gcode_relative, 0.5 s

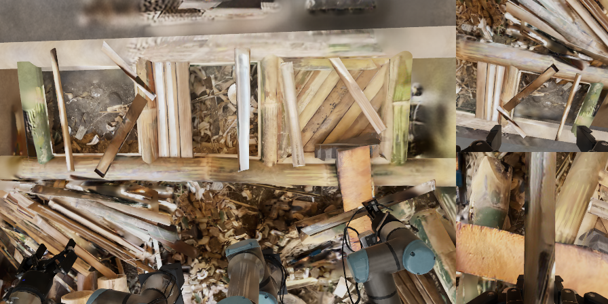R 232 -617 286, 17 12 -98, 96 20 19, 35. L 372 272 596, 49 0 -87, 0 100 0, 87. Camera 586 -403 1446, -7 17 -98, -21 -97 -15

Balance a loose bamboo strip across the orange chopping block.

T1 G91 G1 X-12.7 Y0.5 Z-0.2 A0.0 B-0.5 C-1.3 S0.2
